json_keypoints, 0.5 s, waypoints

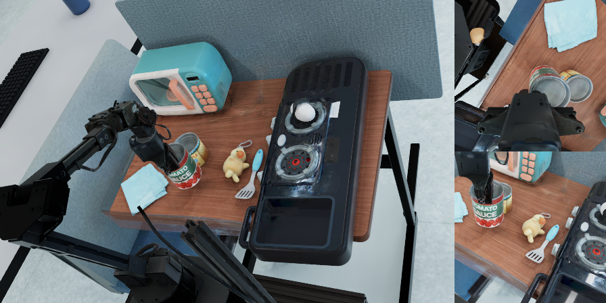R 215 58 126, 2 4 -100, 79 61 4, 5. Camera -172 -512 743, 48 52 -71, 34 -85 -40
{"arm": {"points": [213.0, 52.7, 246.0, 205.4, 50.0, 125.6, 225.4, 65.2, 126.7]}}

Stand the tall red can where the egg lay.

{"arm": {"points": [214.5, 60.8, 213.1, 207.0, 60.3, 92.9, 222.7, 72.7, 93.5]}}
